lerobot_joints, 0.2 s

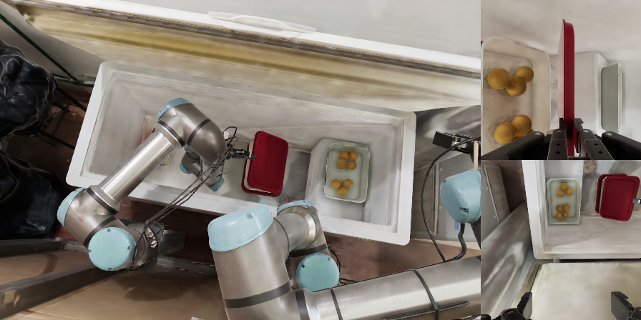R joints 24 -114 103 -91 -65 -62, 360 -533 1048, 47 -2 -88, 6 100 0, 87. L joints 58 5 94 -236 -136 -233, 432 -74 309, 2 -87 -48, -3 -49 87, 12. Camera 98 -61 1748, 21 3 -98, 12 -99 0
{"right_j1.pos": 24.1, "right_j2.pos": -113.9, "right_j3.pos": 102.6, "right_j4.pos": -90.9, "right_j5.pos": -64.9, "right_j6.pos": -62.2, "right_grip.pos": 99, "left_j1.pos": 58.3, "left_j2.pos": 5.4, "left_j3.pos": 94.1, "left_j4.pos": -235.7, "left_j5.pos": -135.5, "left_j6.pos": -233.1, "left_grip.pos": 13}

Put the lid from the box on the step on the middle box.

{"right_j1.pos": 24.1, "right_j2.pos": -113.9, "right_j3.pos": 102.6, "right_j4.pos": -90.9, "right_j5.pos": -64.9, "right_j6.pos": -62.2, "right_grip.pos": 99, "left_j1.pos": 58.3, "left_j2.pos": 7.4, "left_j3.pos": 92.4, "left_j4.pos": -237.8, "left_j5.pos": -135.7, "left_j6.pos": -235.3, "left_grip.pos": 0}
